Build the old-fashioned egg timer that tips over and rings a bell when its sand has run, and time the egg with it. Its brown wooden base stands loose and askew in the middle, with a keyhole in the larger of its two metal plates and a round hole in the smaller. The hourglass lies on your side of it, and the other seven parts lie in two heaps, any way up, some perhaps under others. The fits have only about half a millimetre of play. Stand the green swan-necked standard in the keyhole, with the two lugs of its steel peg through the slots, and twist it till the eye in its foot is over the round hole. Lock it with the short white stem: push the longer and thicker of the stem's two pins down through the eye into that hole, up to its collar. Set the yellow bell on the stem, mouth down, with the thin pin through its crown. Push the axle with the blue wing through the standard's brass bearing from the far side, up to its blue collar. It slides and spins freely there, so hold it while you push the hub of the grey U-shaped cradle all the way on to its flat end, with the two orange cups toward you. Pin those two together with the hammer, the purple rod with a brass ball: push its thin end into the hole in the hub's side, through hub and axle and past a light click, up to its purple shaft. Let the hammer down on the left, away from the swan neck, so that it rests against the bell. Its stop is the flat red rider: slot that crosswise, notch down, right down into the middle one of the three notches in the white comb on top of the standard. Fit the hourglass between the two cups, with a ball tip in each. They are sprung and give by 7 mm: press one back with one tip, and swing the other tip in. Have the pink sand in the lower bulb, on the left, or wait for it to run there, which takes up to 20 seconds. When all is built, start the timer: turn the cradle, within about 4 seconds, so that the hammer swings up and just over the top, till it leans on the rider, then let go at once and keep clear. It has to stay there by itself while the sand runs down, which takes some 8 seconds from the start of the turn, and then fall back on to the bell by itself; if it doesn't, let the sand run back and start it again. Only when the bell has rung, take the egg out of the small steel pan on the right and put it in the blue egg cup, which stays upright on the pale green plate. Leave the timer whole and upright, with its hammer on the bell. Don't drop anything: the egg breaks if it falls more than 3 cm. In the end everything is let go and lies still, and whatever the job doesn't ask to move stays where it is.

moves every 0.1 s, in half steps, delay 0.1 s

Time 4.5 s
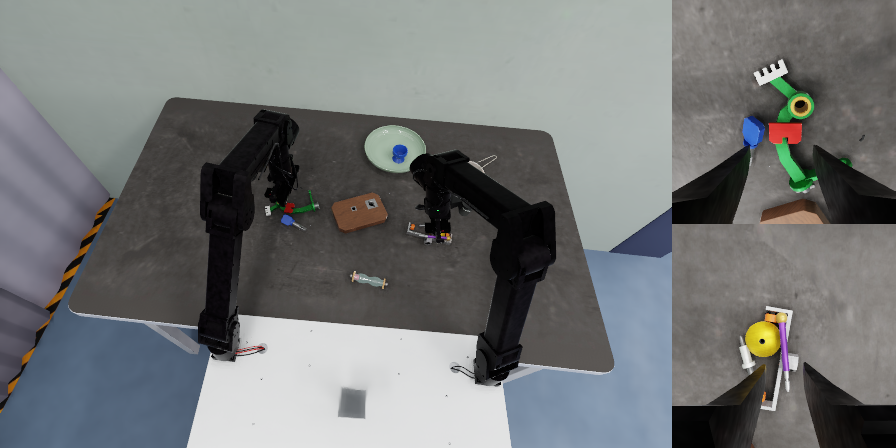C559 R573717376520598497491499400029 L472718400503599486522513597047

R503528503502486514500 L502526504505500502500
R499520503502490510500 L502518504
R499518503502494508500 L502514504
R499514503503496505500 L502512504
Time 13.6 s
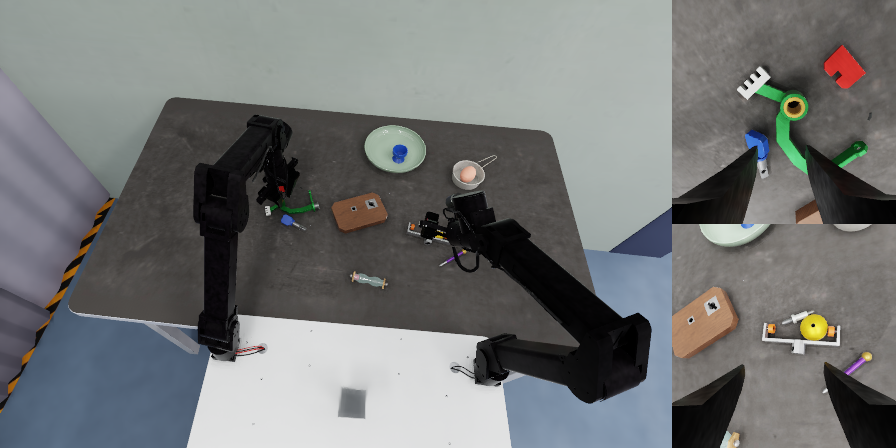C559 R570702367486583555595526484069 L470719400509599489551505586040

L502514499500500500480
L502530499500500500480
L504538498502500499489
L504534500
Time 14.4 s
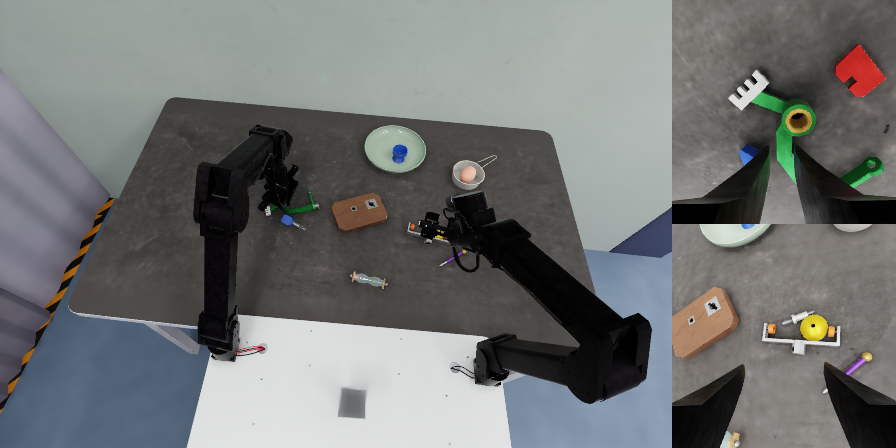C559 R570702367486583555595527484069 L470726399509599490551504586020

L506522499
L505520497
L505518497
L504516500
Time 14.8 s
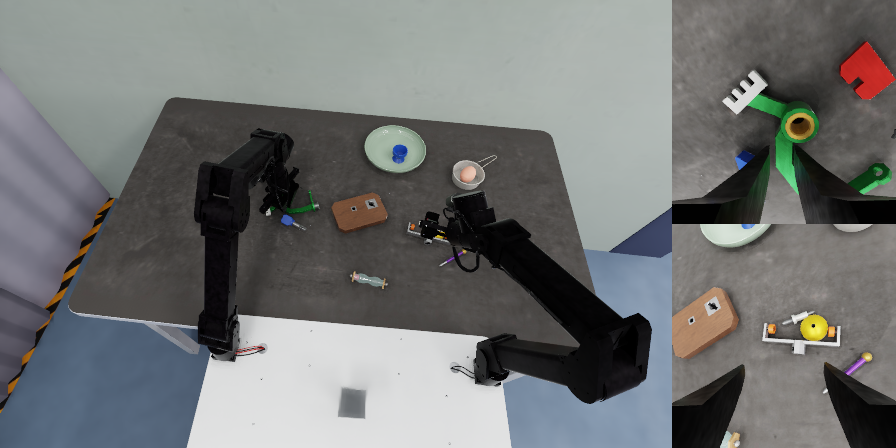C559 R570702367486583555595527484069 L471728399509599490551504586020

L504512500500500500480
L504510498498500501480
L502508499498500501487
L501508497498500501487
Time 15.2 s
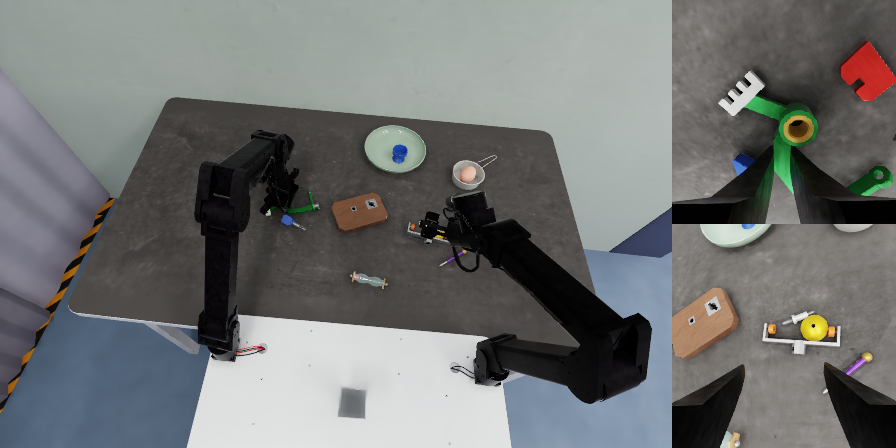C559 R570702367486583555595527484069 L471729399509599490551504586013

L501508497498500501487
L502508499
L502508499
L501506497
L501506497
L501508497
L501506497
L501506497
L501506497
L499480498
L500452500
L504438498503506497490
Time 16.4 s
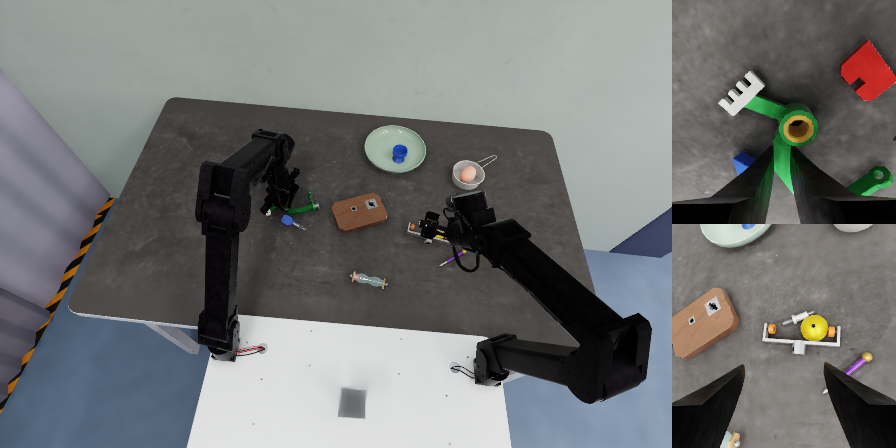C559 R570702367486583555595527484069 L471728399509599489550505586013

L507438497506510495490
L518450492508520490490
L526460490509530485490
L531468490509534482490
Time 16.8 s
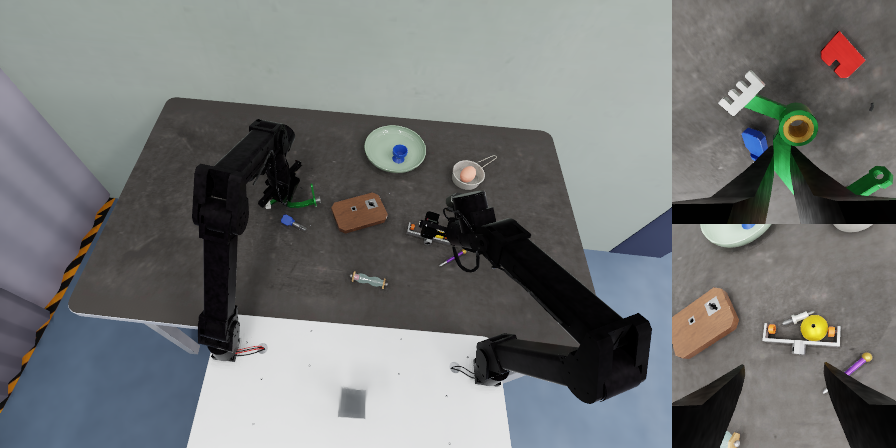C559 R570702367486583555595527484069 L473720398511599491557501582013

L527476492510530484490
L524478495513526485490
L515482500510516489490
L514482502509514491490
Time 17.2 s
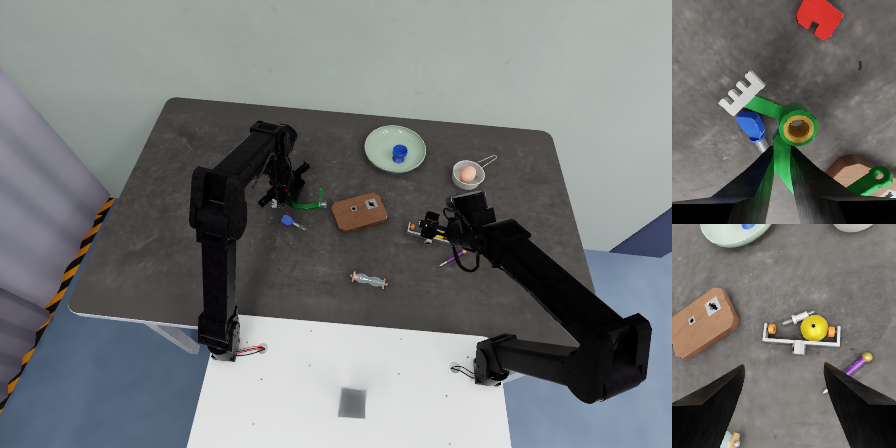C559 R570702367486583555595527484069 L477717396517598493569493572013

L516482501509516491490
L519480498510518489490
L519480498510518489490
L518480501510518489490
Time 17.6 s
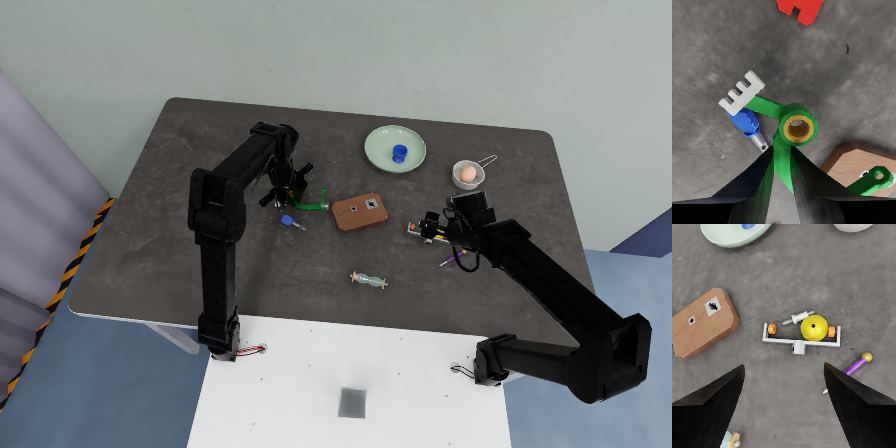C559 R570702367486583555595527484069 L479716395520598494575488565013

L512484503507512492490
L508486503506506493490
L504486505505502496490
L504486505505502496490
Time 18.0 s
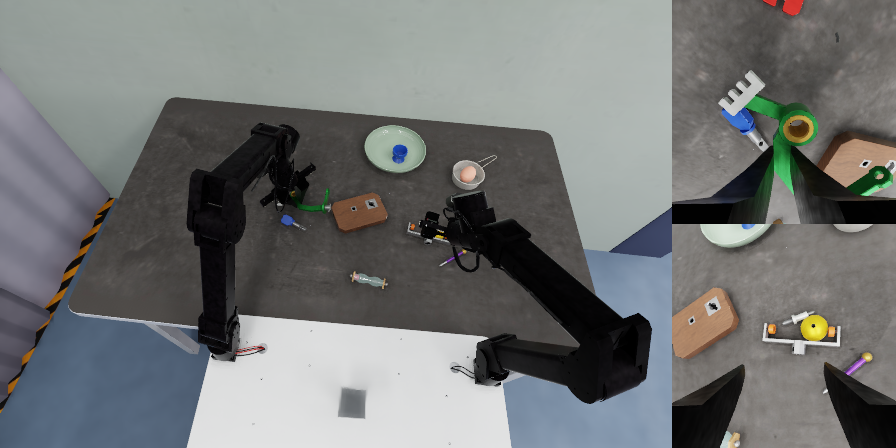C559 R570702367486583555595527484069 L481716395522597495578486561013

L504486505505502496490
L504486505505502496490
L504488505
L502492504
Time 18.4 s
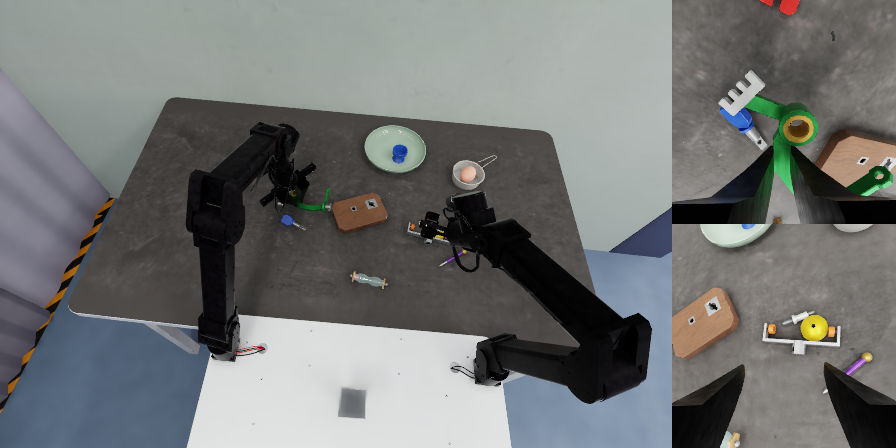C559 R570702367486583555595527484069 L481715395523597496578484561013

L501496502
hold
L512494497506514493490
L524488491512528488490
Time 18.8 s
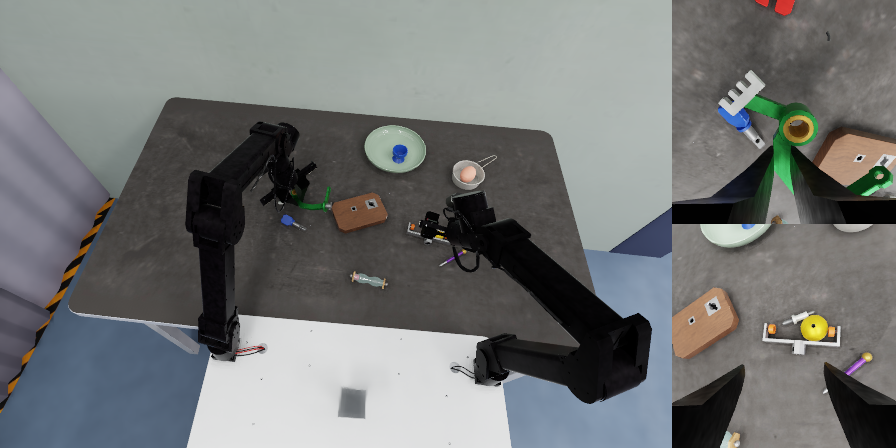C559 R570702367486583555595527484069 L481714395524597497579482559013

L534486489515536484490
L538488487517538484490
L538488487517538484490
L536488488517540485490
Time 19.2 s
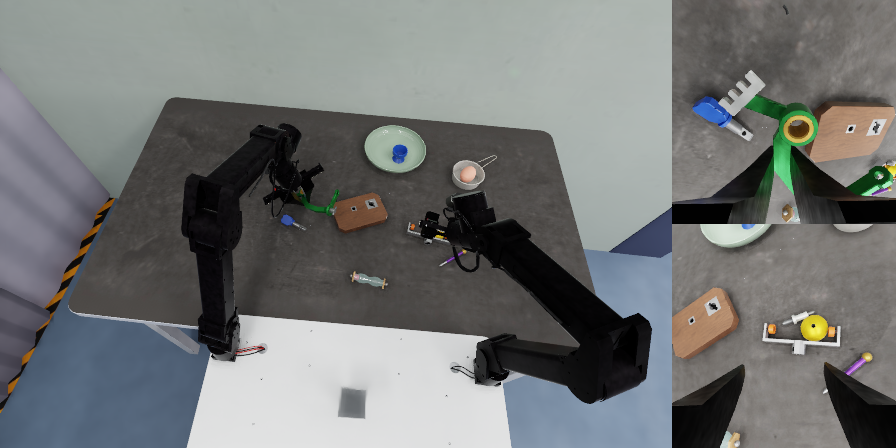C559 R570702367486583555595527484069 L487711393533594500587470540013

L536486488519540484490
L538486487519538484490
L539486489519538484490
L539486489521538484490
